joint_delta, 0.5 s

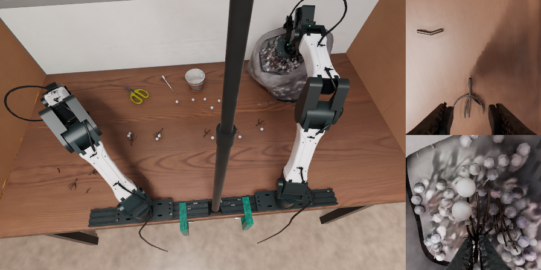R joints -9 116 113 -48 -3 -3, 532 -334 242, 63 -7 -78, -11 -99 0, 2. L joints 34 126 97 -55 -5 -40, 350 521 53, 3 14 -99, 97 -24 -1, 27. Camera -199 43 879, 51 -3 -86, -8 -100 -2

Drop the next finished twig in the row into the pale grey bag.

R472543536527513523498 L508535489541499506500
